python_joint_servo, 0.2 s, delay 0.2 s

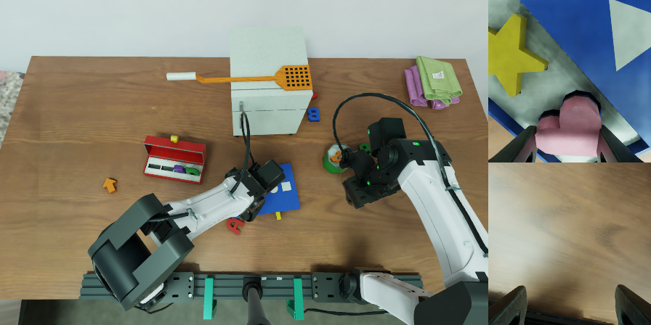R joints -1 82 60 -71 4 -23, 222 -268 135, -4 -6 -100, 36 -93 4, 56. L joints -50 105 59 -42 -8 -15, 221 34 29, 12 7 -99, -55 -82 -12, 39. Camera 67 33 794, 34 -1 -94, 0 -100 1
right.servo_j([-0.017, 1.427, 1.053, -1.239, 0.061, -0.393])
right.gripper.move(0.056)
left.servo_j([-0.870, 1.832, 1.032, -0.737, -0.134, -0.257])
left.gripper.move(0.039)

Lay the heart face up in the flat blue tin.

right.gripper.move(0.057)
left.servo_j([-0.881, 1.849, 1.035, -0.742, -0.102, -0.262])
left.gripper.move(0.033)
